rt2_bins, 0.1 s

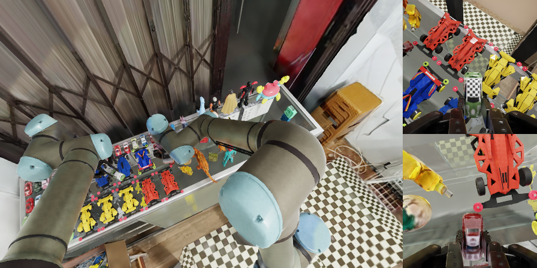R 511 8 16, -1 0 -100, 18 98 0, 28. L 499 252 132, -31 -26 -91, -64 76 0, 26. Camera 124 18 897, 44 -20 -88, -41 -91 0

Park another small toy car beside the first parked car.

0 128 128 133 128 128 128 255 128 128 128 128 128 128 254
